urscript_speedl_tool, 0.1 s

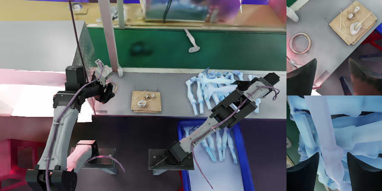R 542 818 497, 10 84 54, -9 55 -83, 50. L -142 668 388, 60 56 58, 70 -1 -71, 56. Camera 885, 2 88 48, 100 -2 0

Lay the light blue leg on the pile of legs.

speedl(in_tool([-0.008, 0.014, -0.104, -0.03, -0.03, 0.01]), a=5) # right
rq_move(107) # right
speedl(in_tool([0.000, 0.000, 0.000, 0.00, 0.00, 0.00]), a=5) # left
rq_move(92) # left
